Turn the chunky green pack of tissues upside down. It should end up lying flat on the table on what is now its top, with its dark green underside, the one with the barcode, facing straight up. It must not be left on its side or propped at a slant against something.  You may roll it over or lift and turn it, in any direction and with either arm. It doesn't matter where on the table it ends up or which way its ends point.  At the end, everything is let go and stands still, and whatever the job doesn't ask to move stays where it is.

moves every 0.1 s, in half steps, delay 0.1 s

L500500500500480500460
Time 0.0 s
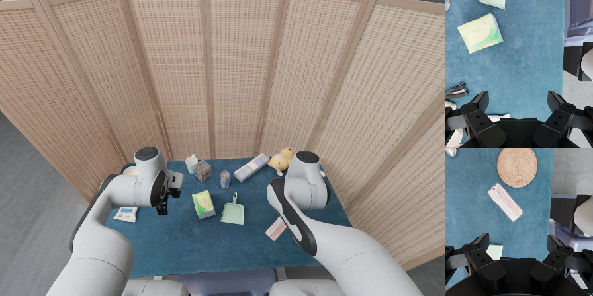C547 R569703350501600496501496400085e568614235 L442697354499600503498503400085e444615233

L500500500500458500460
L500500500501424497460
L500500500501400497460
L500500500501384497460
L500500500501376497460
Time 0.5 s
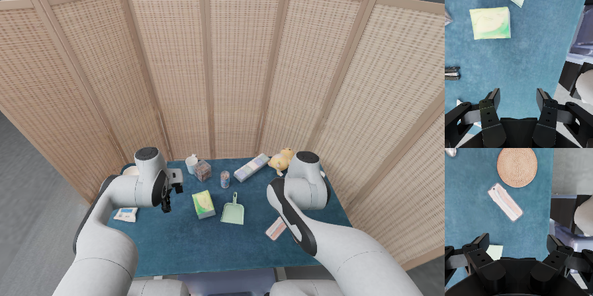C547 R569703350501600496501496400085e568614235 L442697354499600503527503404054e446615233

L502500499501384497460
L502500499501394497466
L510508513499420498475
L521518528497442497484
L532534547492452497494
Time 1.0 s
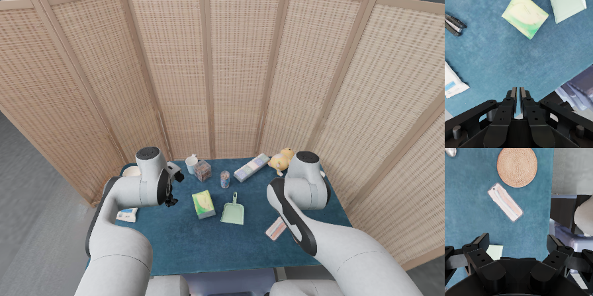C547 R569703350501600496501496400085e568614235 L442698354498600502584503445004e455614236

L540550565489456496500
L537556569489462496500
L537564573487462495500
L538570575487462495499
L535564568489464494499
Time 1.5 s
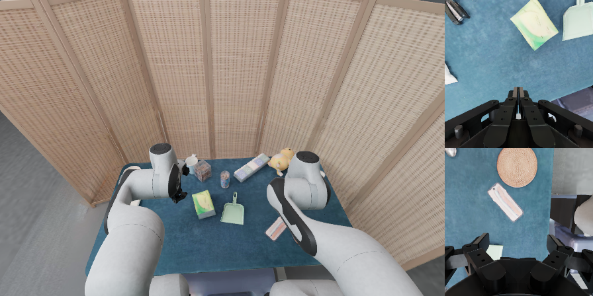C547 R569703350501600496501496400085e568614235 L449705363498600497595501467002e456610248

L535570568489462494499
L537574567489460494499
L533570560489464494499
L533576560489464494499
L531582559489462496499
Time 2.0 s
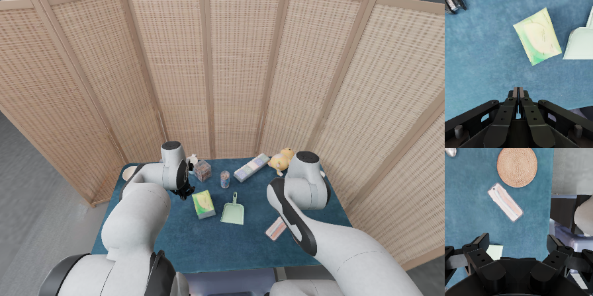C547 R569703350501600496501496400085e568614235 L454715371500600492599498487002e453607265

L526576554489464496499
L524584553488464499499
L520584550488464499499
L519580548490466498499
L515562537492476497499
